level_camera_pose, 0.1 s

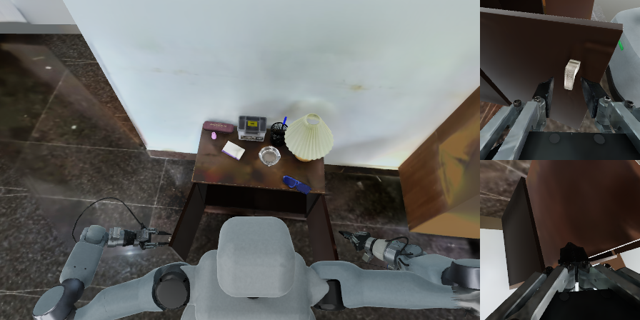R 421 1243 341, -61 60 52, -75 -22 -62, 0. L -317 1284 326, 89 44 10, 10 2 -100, 36. Camera 1207, -1 87 49, 100 1 0
R605811335439560552425478438000 L421821331589544510510502400036

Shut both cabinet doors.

R605814327438561550425475438000
